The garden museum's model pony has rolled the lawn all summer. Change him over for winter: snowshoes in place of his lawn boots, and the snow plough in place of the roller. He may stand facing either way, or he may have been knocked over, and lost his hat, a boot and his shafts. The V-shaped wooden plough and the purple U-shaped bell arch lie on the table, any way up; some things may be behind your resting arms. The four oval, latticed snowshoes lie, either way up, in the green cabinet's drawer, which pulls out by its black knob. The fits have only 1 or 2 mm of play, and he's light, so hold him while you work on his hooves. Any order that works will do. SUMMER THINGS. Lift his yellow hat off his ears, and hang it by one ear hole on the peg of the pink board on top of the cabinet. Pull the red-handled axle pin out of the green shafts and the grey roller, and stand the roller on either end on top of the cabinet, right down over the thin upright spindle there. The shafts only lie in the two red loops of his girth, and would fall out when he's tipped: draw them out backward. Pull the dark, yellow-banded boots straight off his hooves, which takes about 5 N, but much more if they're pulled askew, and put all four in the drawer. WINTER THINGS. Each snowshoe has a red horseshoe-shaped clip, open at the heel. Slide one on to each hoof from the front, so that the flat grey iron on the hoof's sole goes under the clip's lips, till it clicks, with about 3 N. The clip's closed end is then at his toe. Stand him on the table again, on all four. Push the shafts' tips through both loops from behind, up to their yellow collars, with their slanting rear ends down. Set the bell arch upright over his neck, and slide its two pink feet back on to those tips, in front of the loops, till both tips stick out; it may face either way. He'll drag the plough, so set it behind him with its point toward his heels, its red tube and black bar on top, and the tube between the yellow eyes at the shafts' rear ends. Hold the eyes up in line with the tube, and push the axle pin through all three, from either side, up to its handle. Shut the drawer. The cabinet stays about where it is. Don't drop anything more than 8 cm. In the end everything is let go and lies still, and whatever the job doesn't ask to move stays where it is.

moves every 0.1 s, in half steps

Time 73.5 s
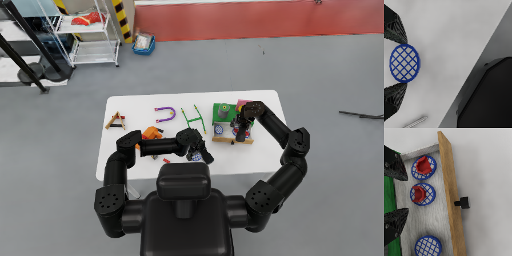C562 R571802414505597524402500522046e600708332 L508815371501600500416501446062e431726339

L500518496e507518490
L498518494
L500516498
L500516498
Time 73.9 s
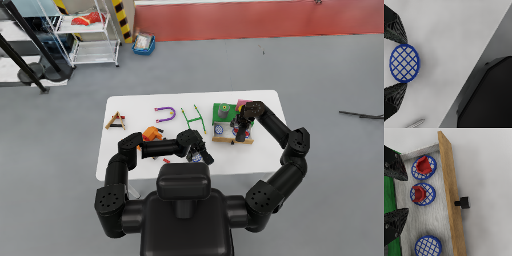C562 R571802415505597524402500521046e600708332 L508818371500600500416500445062e432728338

L500512498
L500506496
L500502496
L500502496
L500502496
L500502496
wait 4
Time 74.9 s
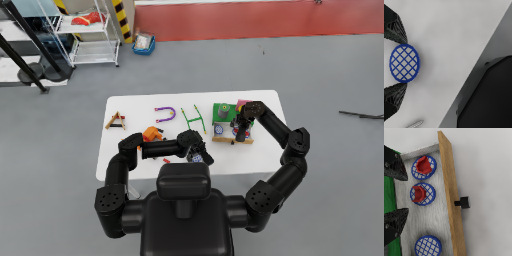C562 R571802415505597524402500521046e600708332 L508819370500600500416500446062e432729338

R502514502 L500500500500502500514
R502526506 L500500500500502500514
R504542506 L500500502500500500512
R505548510 L498500502500500500506
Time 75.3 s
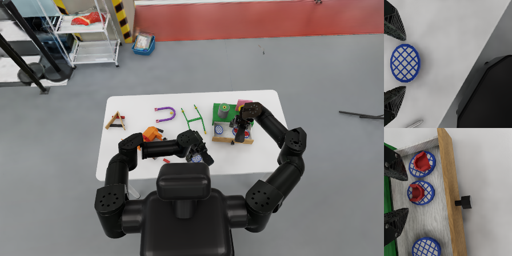C562 R571807416505597525402500521046e598709334 L508819370500600500416500446074e432729338

R506544506 L500480502
R506536504 L500460504500498500500
R506524504 L502446506
R504516502 L502446504
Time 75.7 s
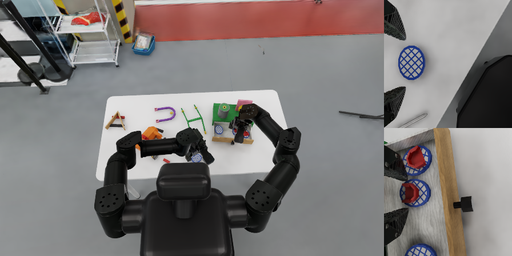C562 R571813418505597525402500521046e594712336 L508812370500600500416499446074e431727339

R504508500 L502466502
R502504498 L502486502
R502502498500502502460
R502502498500502502460
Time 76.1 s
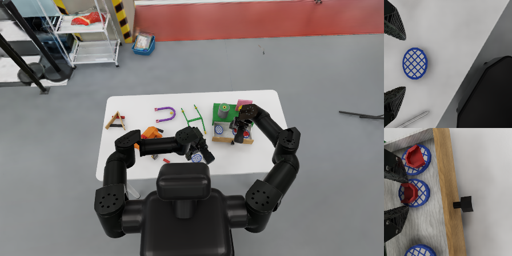C562 R571814418505597524402500521036e594712336 L508810370500600500416500446074e430725339

R504502498500500500463
R502502498500500500468
R502500500500500500468
R502500498498500500468
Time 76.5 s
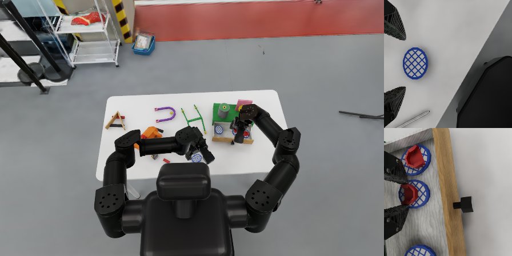C562 R572814418505597524402499521034e594712336 L508809370500600500416500446074e430725339

hold
hold
hold
hold
R500490500
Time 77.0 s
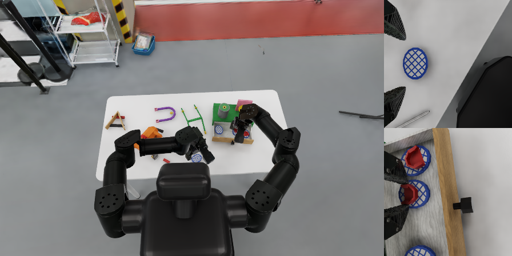C562 R572814417505597524402500521034e594712336 L508809370500600500416500446074e430725339

R500478498
R498456498
R498444500
R496454504
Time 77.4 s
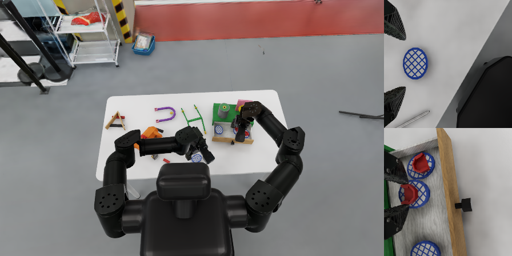C562 R572807416505597523402500521034e597709334 L508809370500600500416500446074e430725339

R496462502
R496468498
R498468502
R498472502 Le500510496
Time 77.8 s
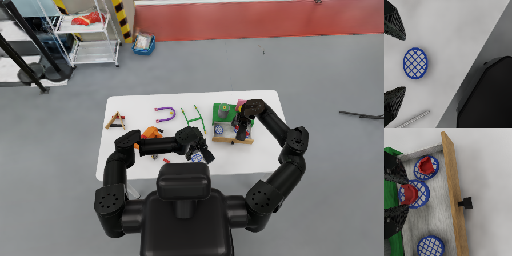C562 R572801416505597523402500521034e599707334 L508809370500600500416500446074e430725339

R498476502 Le500510494
R498484502 L502502498
R498484502
R498482500
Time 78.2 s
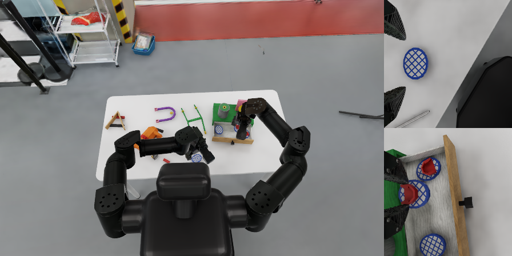C562 R572798416505597523402500521034e600706333 L508809370500600500416500445074e430726339

R498480502
R498484502
R500490502
R500494502
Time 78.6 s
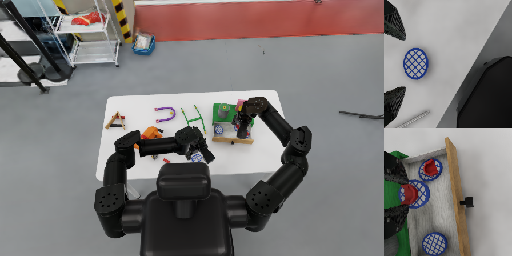C562 R572796415505597523402500521034e600705333 L508809370500600500416500446074e430726339

R498496502
R498496502
R498496502
R500496502
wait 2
